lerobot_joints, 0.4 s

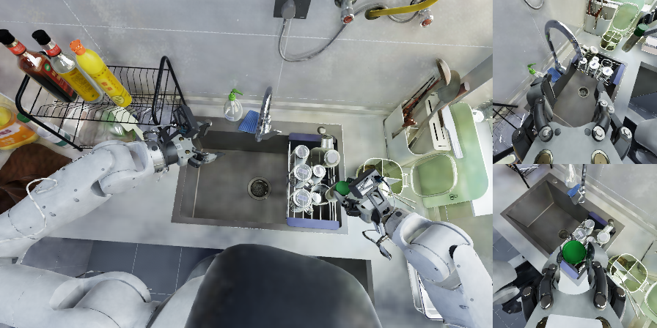R joints -55 -13 69 -127 -4 -11 49, 406 -170 267, 48 65 -58, 80 -59 0, 44. L joints 134 -5 -142 -130 2 -11 -23, 418 196 319, 64 -66 -39, -72 -69 1, 74. Camera 185 38 931, 31 9 -95, 28 -96 0
{"right_j1.pos": -54.5, "right_j2.pos": -12.8, "right_j3.pos": 69.3, "right_j4.pos": -127.1, "right_j5.pos": -3.7, "right_j6.pos": -11.1, "right_j7.pos": 49.0, "right_grip.pos": 37, "left_j1.pos": 134.0, "left_j2.pos": -5.0, "left_j3.pos": -142.1, "left_j4.pos": -129.8, "left_j5.pos": 2.2, "left_j6.pos": -10.6, "left_j7.pos": -23.0, "left_grip.pos": 61}

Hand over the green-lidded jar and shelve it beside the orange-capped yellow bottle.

{"right_j1.pos": -47.5, "right_j2.pos": -21.2, "right_j3.pos": 65.9, "right_j4.pos": -125.7, "right_j5.pos": -5.2, "right_j6.pos": -9.9, "right_j7.pos": 55.9, "right_grip.pos": 0, "left_j1.pos": 135.1, "left_j2.pos": 0.2, "left_j3.pos": -140.6, "left_j4.pos": -128.1, "left_j5.pos": 2.2, "left_j6.pos": -12.2, "left_j7.pos": -20.0, "left_grip.pos": 62}
